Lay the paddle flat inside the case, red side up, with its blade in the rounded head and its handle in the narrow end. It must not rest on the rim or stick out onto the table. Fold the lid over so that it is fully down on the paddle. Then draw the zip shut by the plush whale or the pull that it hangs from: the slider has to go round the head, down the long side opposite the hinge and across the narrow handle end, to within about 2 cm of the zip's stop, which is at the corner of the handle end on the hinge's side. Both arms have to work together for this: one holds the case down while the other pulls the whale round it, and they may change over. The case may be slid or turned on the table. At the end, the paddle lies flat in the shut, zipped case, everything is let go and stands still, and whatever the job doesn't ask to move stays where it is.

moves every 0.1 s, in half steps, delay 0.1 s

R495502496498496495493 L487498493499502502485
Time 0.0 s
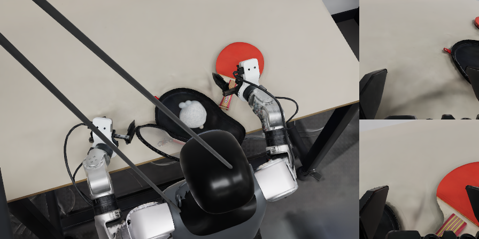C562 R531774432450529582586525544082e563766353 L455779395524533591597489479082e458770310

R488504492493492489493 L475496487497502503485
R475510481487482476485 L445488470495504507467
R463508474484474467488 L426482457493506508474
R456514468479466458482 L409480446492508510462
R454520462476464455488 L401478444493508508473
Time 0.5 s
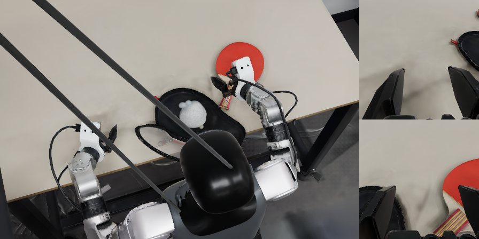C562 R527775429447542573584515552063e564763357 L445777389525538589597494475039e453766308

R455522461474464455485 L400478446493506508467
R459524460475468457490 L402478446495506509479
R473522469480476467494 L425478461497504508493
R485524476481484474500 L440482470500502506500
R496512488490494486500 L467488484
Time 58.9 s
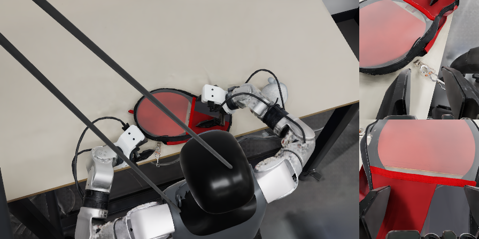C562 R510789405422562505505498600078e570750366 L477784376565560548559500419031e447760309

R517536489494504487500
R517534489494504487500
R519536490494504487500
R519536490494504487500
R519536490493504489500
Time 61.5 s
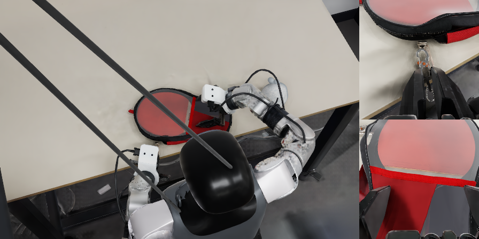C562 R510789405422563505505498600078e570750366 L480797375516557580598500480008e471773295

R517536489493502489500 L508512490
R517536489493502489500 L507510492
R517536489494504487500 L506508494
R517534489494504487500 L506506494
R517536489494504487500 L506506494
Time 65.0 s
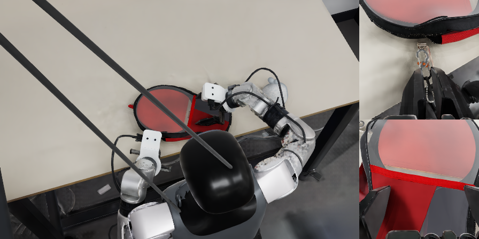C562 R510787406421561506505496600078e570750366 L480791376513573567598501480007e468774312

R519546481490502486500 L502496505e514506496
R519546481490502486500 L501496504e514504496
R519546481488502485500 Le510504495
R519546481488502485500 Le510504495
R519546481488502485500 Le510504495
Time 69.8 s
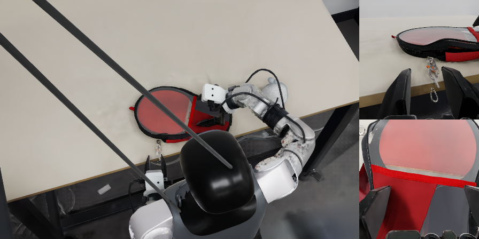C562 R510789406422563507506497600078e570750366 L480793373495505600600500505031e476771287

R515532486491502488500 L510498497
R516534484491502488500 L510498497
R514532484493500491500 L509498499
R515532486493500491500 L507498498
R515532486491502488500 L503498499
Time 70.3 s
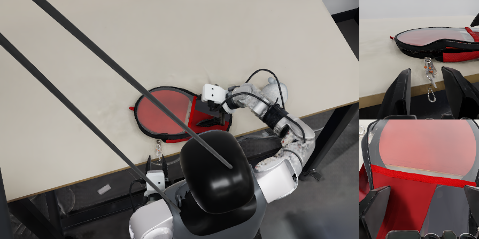C562 R511789406422563507506497600078e570750366 L480792372496505600600501504031e476771287

R515532486493502489500
R514532486491502488500
R515532486491502488500
R515534486491502488500
R516532484493500491500
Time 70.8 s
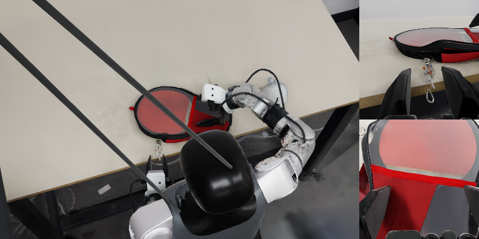C562 R511789406422563506506497600078e570750366 L481792372496505600600501504031e476771287

R514532484493500491500 L501504504
R514532486493502489500 L502508507
R515532486493502489500 L504514512
R516532484491502488500 L504514514
R515532486491502488500 L504514514
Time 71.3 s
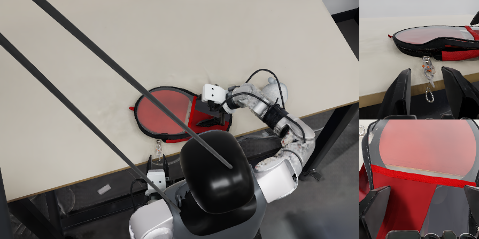C562 R510789406422563507506497600078e570750366 L481794374496505600600501504031e476772288

R515532486491502488500 L503512510
R515532486491502488500 L503510510500502500500
R515532486493502491500 L501512509
R515532486493500491500 L501514509
R514532486493500491500 L501518504496500499484
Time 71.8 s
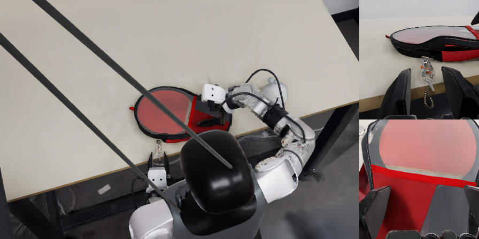C562 R511789406422563507506497600078e570750366 L481795376496503600600501504031e477773291

R515532486491502488500 L499520502494500500484
R515532486491502488500 L498520499494500500476
R514532484491502488500 L500518500493502502483
R514532486493502489500 L500518500494502500495
R515532486493502489500 L500518500493500502500
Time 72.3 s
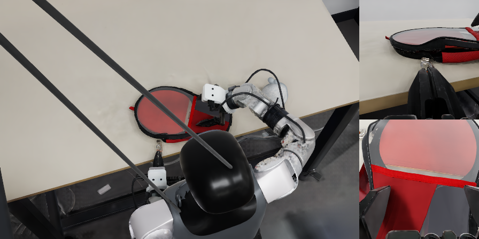C562 R511789406422563506506497600078e570750366 L482795377496501600600501504000e477774292

R515532486493502489500 L498518499494500500500
R515534486491502488500 L498516499494500500500
R515532486491502488500 L499514497494500500500
R516534484491502488500 L501514498493500502500
R514532484493500491500 L501514498493500502500
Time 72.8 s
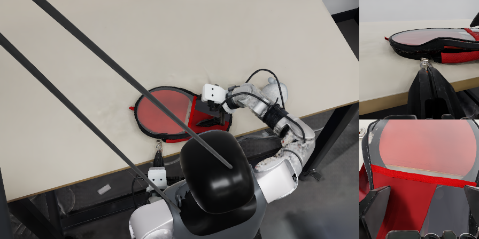C562 R511789406422563507506497600078e570750366 L482795377497501600600501503000e477774293

R515532486493500491500 L501514498493500502500
R515532486493502489500 L498514499494500500500
R515532486493502489500 L498514499494500500500
R514532484491502488500 L499514497494500500500
R515534486491502488500 L499514497493500502500
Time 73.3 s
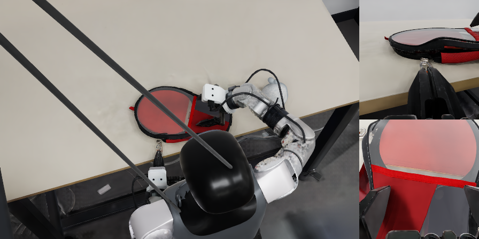C562 R511789406422563506506497600078e570750366 L482795377497501600600501503000e477774293

R515534486491502488500 L501514498
R515532486491502488500 L501514498
R514532486493500491500 L499514497
R514532484493500491500 L498514499
R515532486493502489500 L499514497
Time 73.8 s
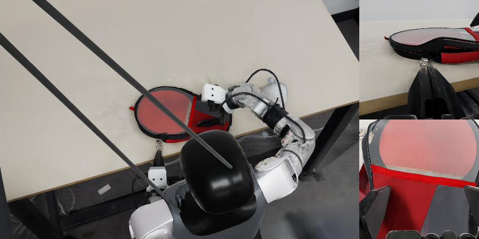C562 R511789406422563506506497600078e570750366 L482795377497501600600501503000e477774293

R515532486493502489500 L499514497
R516534484491502488500 L498514499
R515534486491502488500 L498510499
R515532486491502488500 L499506497
R515532486491502488500 L499500497491500501514
R514532484493502489500 L499492497489500500507
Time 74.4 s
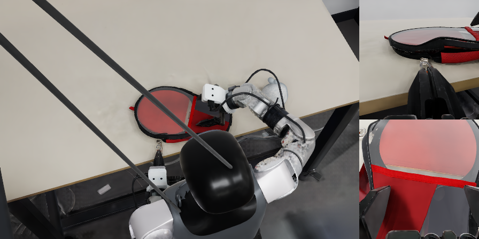C562 R511789406422563506506497600078e570750366 L482795377497503600600501503001e477774292

R516532484493502489500 L498492499475500500512
R515532486493502489500 L498492499465498498508
R515530486491502490500 L499492502453498496518
R515528488491502490500 L499494502448498497514
R510520489491500490500 L500498500456500497507
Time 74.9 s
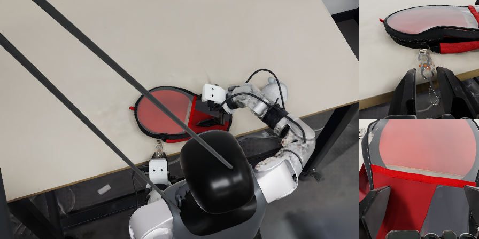C562 R511789406422563507506497600078e570750366 L482796376497530595600502502023e475772288

R509512493491500490500 L498506499465500496500
R506506494493502491500 L498510499482498498500
R504500495494502494500 L498512499492498497500
R503498497496500494500 L498512499498498499487
R501496498 L499514497498500499487
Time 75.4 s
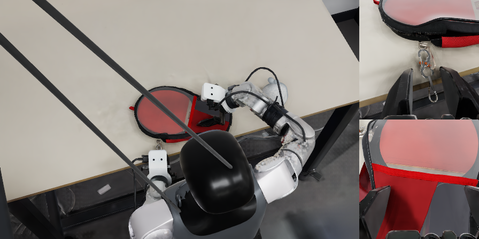C562 R511789406425566505507500600078e570749366 L482797376497546589600502502024e474773291

L501512496496500501478
L501510496496502501484
L499510496496500501493
L499510496496500501493
L499510496496500501493
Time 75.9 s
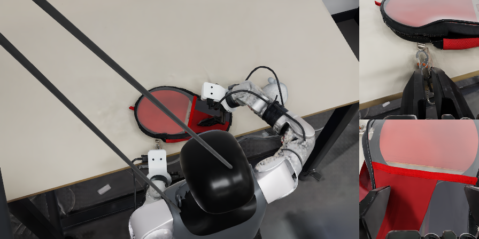C562 R512789406426567505507501600078e570749367 L482797377497545589600501503007e474773291

L499510496
L499510496
L499508496
L499508496
L499508496
L499508496
L499508496
L499508497
L499508497
L499508496
L499508496
L499508496
L499508497
L499508496
L499508496
L499506496
L499504497
L498502493
L498500489
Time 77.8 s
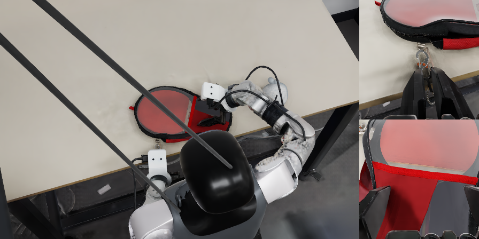C562 R512789405426567504507501600078e570748367 L482797377497546589600501503007e474773291

L497500480
L496500475
L495500477
L495502479
L495502485500500500514
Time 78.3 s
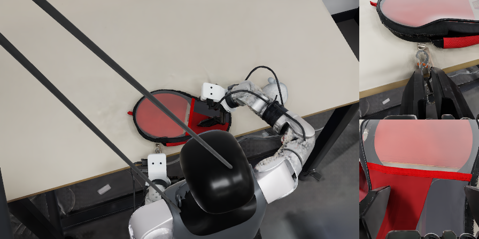C562 R511789405426567504506501600078e570748367 L482797373498546589600501502007e474772288

L494504492500498500505
R498504495 L495498496502498501513
R494506487 L497476509511498500509
R493512478 L498474506515498499506
R495518473 L497470501518498498500
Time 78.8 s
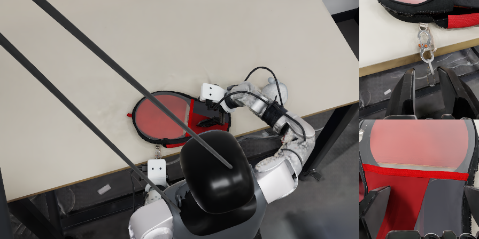C562 R511789405426567505507500600078e570749367 L482801369498552585600502502023e474770286

R504524476 L499476497530500498500
R514530479 L501482498542500502500
R519532483495500496500 L499482502558500504500
R521534484494500494500 L503482503567502502500
R521534484492502493500 L504482501567502502500
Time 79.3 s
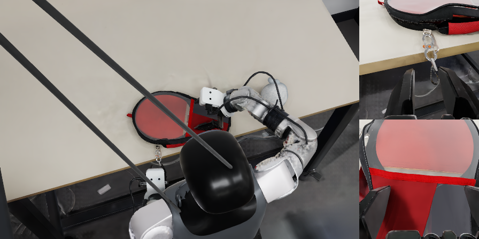C562 R509789403423564507506497600078e571750365 L480800368496531595600501504023e475769283

R520534486491502490500 L503484497564502504500
R520534486491502490500 L505486493550502503500
R520534486491502490500 L503490491537502503500
R518532485491502490500 L501490490523502502500
R520532486491502490500 L502490494513502500500
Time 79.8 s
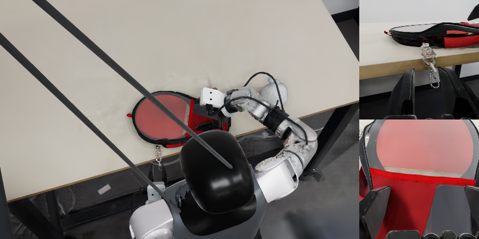C562 R509789403423563507506496600078e572750365 L481799369496495600600501504023e478774293

R520532486491502490500 L501488496506502500500
R518532485491502490500 L502488501506502500500
R518532485491502490500 L502488501506500500500
R520532486491502490500 L500490500
R520532486491502490500 L502490501
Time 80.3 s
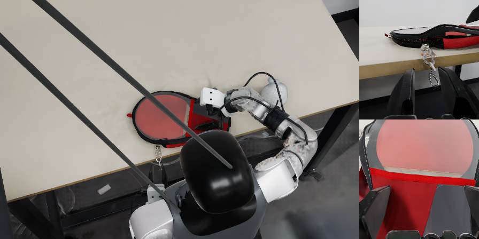C562 R509789403423563507506496600078e572750365 L481799368497493600600501503023e479774294

R518532485491502490500 L502494501
R518532485491502490500 L500496500
R520532486491502490500
R520532486491502490500
R518532485491502490500
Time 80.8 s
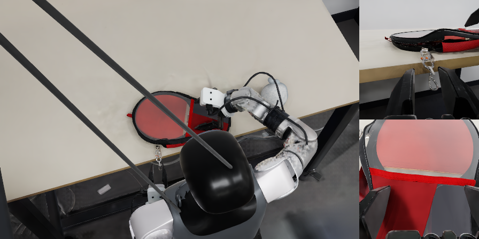C562 R509789403423563507506496600078e572750365 L481798368497491600600501503023e479775295

R520532486491502490500
R520532486491502490500 L501500503503500499500
R518532485491502490500 L503500503504500499500
R518532485491502490500 L504500506508498501500
R518532485491502490500e505504493 L503500503506498500500e503504522
R520532486491502490500e505504493 Le495502513
R520532486491502490500e505504493 L501502496e490500505
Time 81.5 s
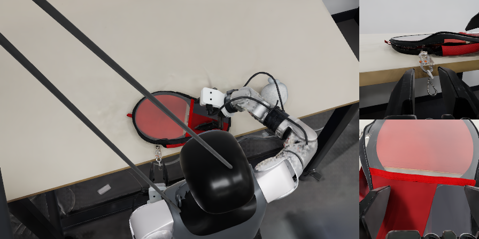C562 R509789403422563507506496600078e572750365 L481798370495486599600501505023e479775298

R520532486491502490500e505504493 L503502499e488500504
R518532485491502490500e505504493 Le488500504
R518532485491502490500
R520532486491502490500
R518532485491502490500 L496502499
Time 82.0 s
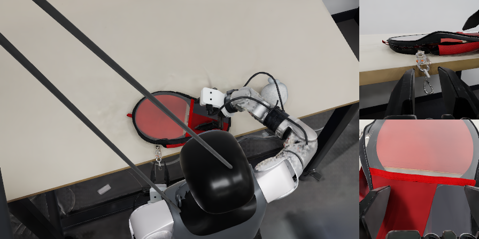C562 R509789403422563507506496600078e572750365 L482798369497486599600501503023e478775299

R518532485491502490500
R520532486491502490500
R520532486491502490500
R518532485491502490500
R518532485491502490500
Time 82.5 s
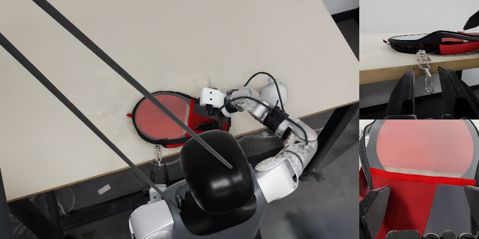C562 R509789403422563507506496600078e572750365 L482798369496486599600501504023e477775299

R520532486491502490500
R520532486491502490500
R518532485491502490500
R518532485491502490500
R520532486491502490500
R520532486491502490500 L499500502
R518532485491502490500 L499500504497502501500
R520532486491502490500 L499500508494504500494
R520532486491502490500 L500500511492506499494
R520532486491502490500 L502500511494504498492
R520532486491502490500 L503500510496504499495
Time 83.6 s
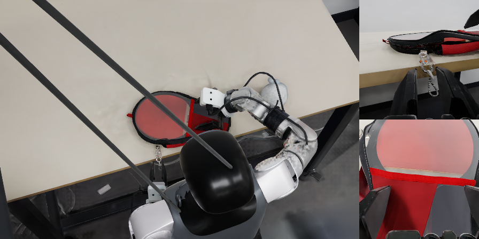C562 R509789403422563507506496600078e572750365 L481798370498489599600502502017e476775298

R520532486491502490500 L502500507
R518532485491502490500 L502498507
R518532485491502490500 L501498504500500500492
R520532486491502490500 L501500503500500500492
R520532486491502490500
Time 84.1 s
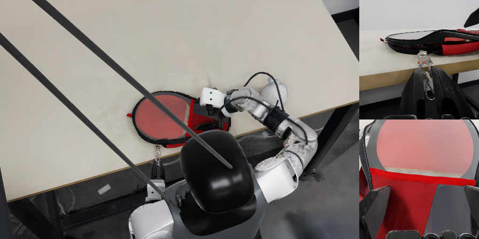C562 R509789403422563507506496600078e572750365 L481798372499490600600501501008e475775298

R520532486491502490500
R520532486491502490500
R518532485491502490500
R520532486491502490500 L502500501500500500492
R520532486491502490500 L502500501500500500492
R520532486491502490500 L500500500500500500493
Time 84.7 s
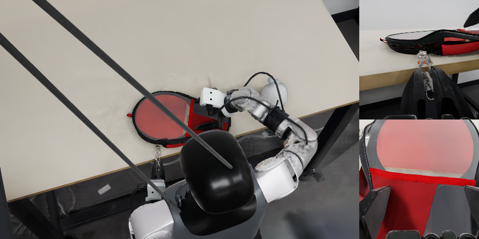C562 R509789403422563507506496600078e572750365 L482798372499490600600501501008e475775297

R518532485491502490500
R520532486491502490500
R520532486491502490500
R520532486491502490500
R520532486491502490500
R520532486491502488500
R520532486491502488500
R520532486491502490500
R520534486491504490500
R520534486491504490500
R520532486491504490500
R521532484491502490500
R521534484491502490500
R520534486491502490500
R520532486491504488500
R520532486491504488500 L500498500494500500493
R520534486491502490500 L500496500487502500493
R520534486491502490500 L500492500475504500493
R520532486491502490500 L499488502464504500493
R520532486491502490500 L501486504454506499493
R520532486491502490500 L501484504451506500493
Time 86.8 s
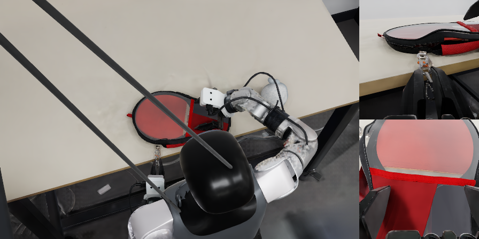C562 R509789403422563507506496600078e572750365 L481796371502506600600502498008e470771290

R520532486491502490500 L500486506451508500493
R518532485491502490500 L495486507451508500493
R520532486491502490500 L486488510456510499493
R520534486491502490500 L476490508460510501493
R519534483491502490500 L466492513465508503493
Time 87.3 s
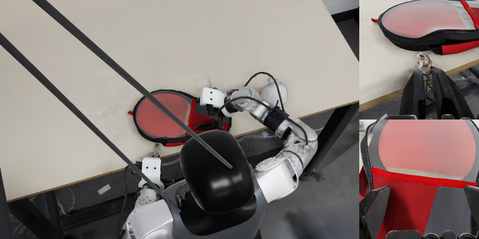C562 R509789403422563507506496600078e572750365 L480793373508539592600501490008e459766289

R519532483491502490500 L457494514467506503493
R519532483489502490500 L453496519469506504493
R519534483489502490500 L452496521469506504493
R519534483489502490500 L455496524469506504493
R519532483491502490500 L458498523470506502493
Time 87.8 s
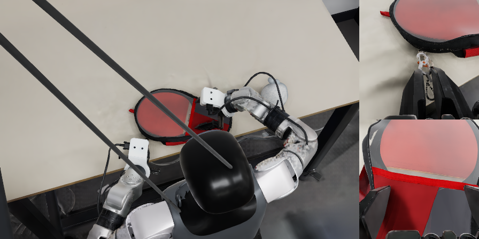C562 R510789403422563507506496600078e572750365 L472791378512559580599502483008e450763300

R519532483491502490500 L461498526470506502493
R519532483489502490500 L462498529470506502493
R519532483491502490500 L466502530469506504493
R519532483491502490500 L468502531471506503493
R519532483491502490500 L472504530476506502493
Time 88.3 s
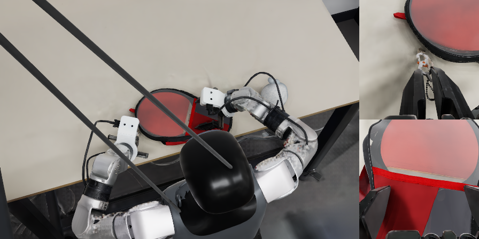C562 R510789403423563507506496600078e572750365 L465789386514574566597503476008e445757316

R519532483491502490500 L475504529480504502493
R519532483491502490500 L480508521487504500493
R519532483491502490500 L485508514492502499493
R519532483491502490500 L490506505
R519532483491502490500 L492506499
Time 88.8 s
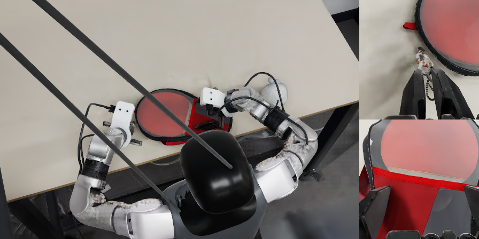C562 R510789403423563508506496600078e572750365 L462789393517579559596501472008e444752325

R519532483491502490500 L495504496
R519532483491502490500 L495504496
R519532483491500490500 L495504496
R519532483489500490500 L494504494
R519532483489502490500 L494504494
R519532483491502490500 L496504494
R519532483491502490500 L494504494
R518532485491502490500 L494504494
R519532483491502490500 L494504494
R519532483491502490500 L496504494
R519532483491502490500 L495504496
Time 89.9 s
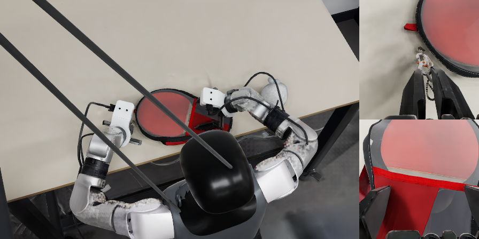C562 R510789403423563508506496600078e572750365 L461789393517579559596500472008e445751326

R519532483491502490500 L495504496
R518532485491502490500 L495502502
R519532483491502490500 L495502509
R519532483491502490500 L494502523500496500493
R518532485491502490500 L494500536
R519532483491502490500 L499500546503494499493
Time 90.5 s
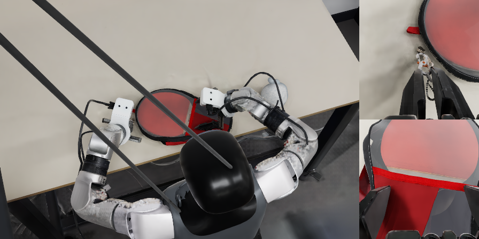C562 R510789403423563508506496600078e572750365 L461789396516579559596500473008e446751328

R518532485491502490500 L500502549503492499493
R518532485491502490500 L506502549505492498493
R518532485491502490500 L509502548505494498493
R518532485491502490500 L515502548505494498493
R518532485491502490500 L518502546504494499493
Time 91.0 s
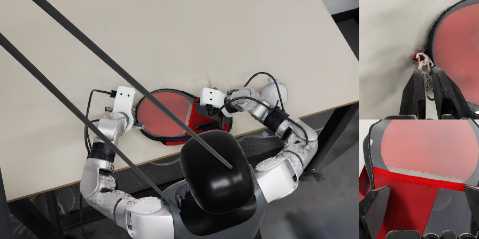C562 R510789403423563508506496600078e572750365 L462789406514577562597500478008e450750336

R518532485491502490500 L525502543504494499493
R518532485491502490500 L526502539504494499493
R518532485491502490500 L530502536503494499493
R518532485491502490500 L532500535503494499493
R518532485491502490500 L533500533502494501493
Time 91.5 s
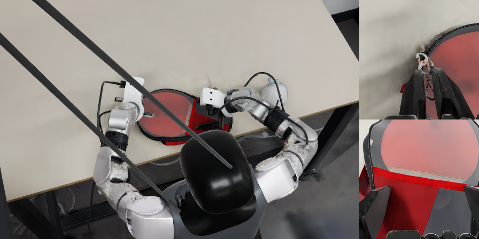C562 R510789403423563508506496600078e572750365 L469789416512575565598500481008e458750343

R518532485491502490500 L534500529499494502493
R518532485491502490500 L536500525499492502493
R518532485491502490500 L535500521499492502493
R518532485491502490500 L533500516499492502493
R518532485491502490500 L526500511501490504493
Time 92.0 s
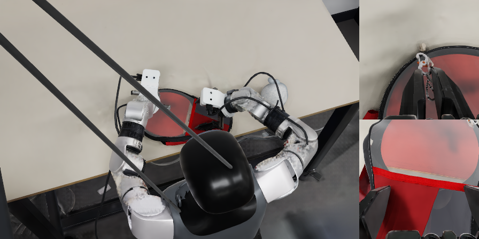C562 R510789403423563508506496600078e572750365 L480789421513575565599498483008e466748349

R518532485491502490500 L514500509501490504493
R518532485491502490500 L508500507501492504493
R519534483489502490500 L509500505501494503493
R519532483489500490500 L509500503501494503493
R519532483488500492500 L511500504
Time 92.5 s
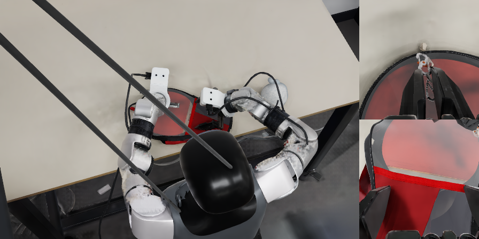C562 R510789403423563508507496600078e572750365 L485789422509575565599500487008e471748350

R517532483490500492500 L512500502
R517532483491502490500 L510500501
R517532483491502490500 L513500500499496502493
R519532483491502490500 L508500501
R519532483491502490500
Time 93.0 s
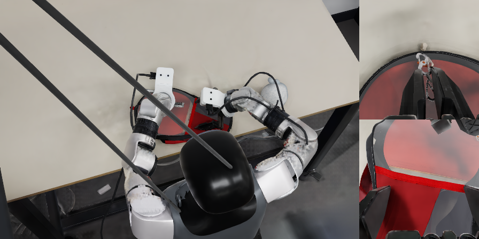C562 R510789403423563508506496600078e572750365 L488789422507575566599501489008e473748351

R519532483491502490500
R519532483491500490500
R519532483491502490500
R519532483491502490500
R519532483491502490500
R519532483489500490500
R519532483489500490500
R519534483489502490500
R517532483490502492500
R517532483490502492500
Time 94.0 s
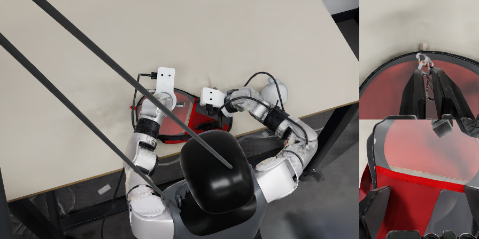C562 R510789403423563507506496600078e572750365 L488789422506575566599501489008e473749350

R519532483491502490500
R519532483491502490500
R516532484491502490500 L497500501503498499493
R516530484491502490500 L498502499504498499493
R516528484491502490500 L501502498511500500493
R514528484491502490500 L499502497513500498493
R514528484490500492500 L499502497517500500493
R514526484490500492500 L501502498517500500493
R514526484490500492500 L501500498515500501493
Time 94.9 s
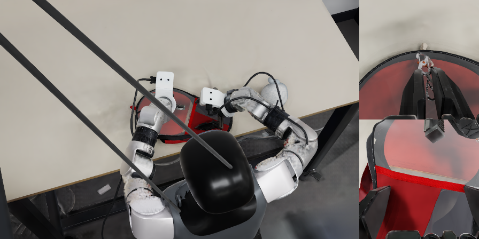C562 R510789403423564508507496600078e572750365 L488790422508569572599499490008e471753347

R514528484490502492500 L498500499510500501493
R514528484490502492500 L498500499506500502509
R514528484490500492500
R514528484490500492500
R514528484491500490500 L497494503
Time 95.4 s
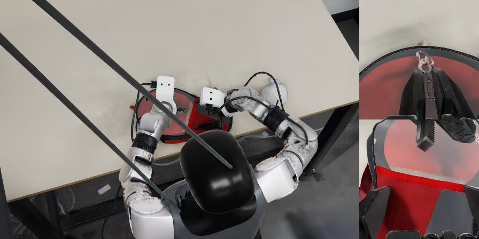C562 R510789403423563507507496600078e572750365 L489791421508566575599499489008e471756345

R514528484491500490500 L497494503
R514528484490502492500 L497494503501500503514
R514528486492502493500 L499494504502500501506
R514528486492502493500 L497496503
R514528484492500493500 L497494503
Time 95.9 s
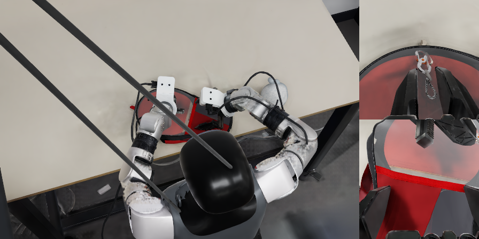C562 R510789403423564507507497600078e572750365 L489791421509566575599500489016e470756345

R514528484492500493500 L499494504
R514528484492500493500 L499496504
R514528484490502492500 L501496503
R514528484491502490500 L500492500500500500507
R514528484490502492500 L501488498500500500507
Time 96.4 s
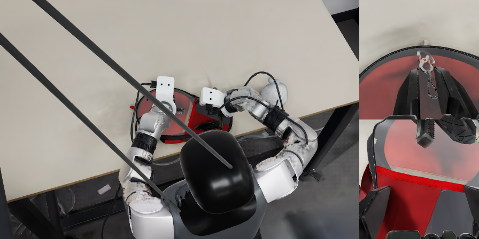C562 R510789403423564507506497600078e572750365 L488791421508566575599500489015e470757345

R514524486492500493500 L502474482500504500514
R514518486492500493500 L506462470501510498511
R511498487492502493484 L515462446499532496539
R508476488490502492484 L524470426498550495534
R499464502494514494486 L527488418498558495534
